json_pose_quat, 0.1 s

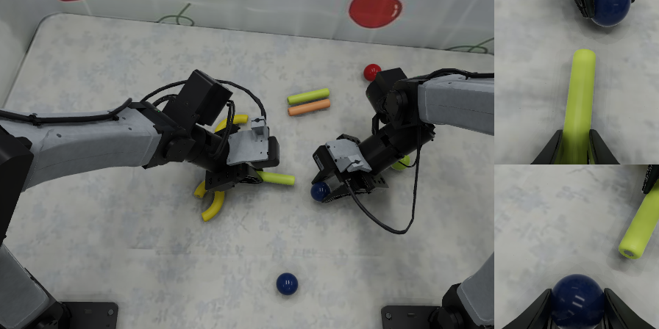R 222 -128 34, -31 67 -67, 91 41 -2, 34. L 250 -9 34, -2 -67 -74, -100 0 3, 17. Camera -20 -1 678, 41 1 -91, 1 -100 -1
{"right": {"position": [0.222, -0.128, 0.034], "rotation": [0.343, -0.500, -0.766, -0.214], "gripper": 0.034}, "left": {"position": [0.250, -0.009, 0.034], "rotation": [0.264, 0.664, -0.656, 0.244], "gripper": 0.017}}

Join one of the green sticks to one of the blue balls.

{"right": {"rotation": [0.342, -0.501, -0.766, -0.214], "gripper": 0.023}, "left": {"position": [0.237, -0.015, 0.040], "rotation": [0.277, 0.636, -0.674, 0.252], "gripper": 0.003}}
